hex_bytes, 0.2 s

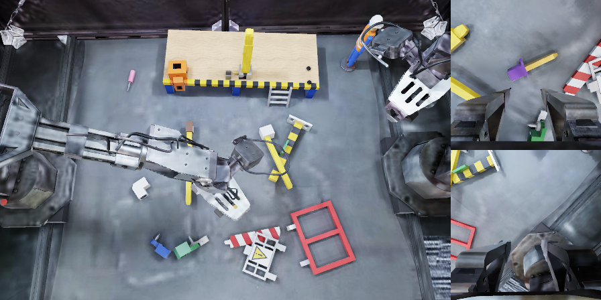R 339 575 273, 0 100 0, 76 0 65, 39. L -14 718 119, 8 100 -5, 68 -10 -73, 36. Camera 787, 0 95 31, 100 0 0

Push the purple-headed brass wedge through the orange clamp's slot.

8008008008008008005E97F67E58087D28189D4688
